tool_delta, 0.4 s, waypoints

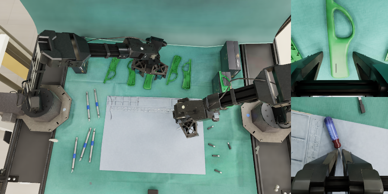R 187 869 200, 35 93 6, 17 0 -98, 5. L 14 877 413, -1 100 0, 96 1 -26, 50. Camera 890, 0 94 33, 100 0 0

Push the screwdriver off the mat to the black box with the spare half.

R502500498500500500499 L500500500500500500499
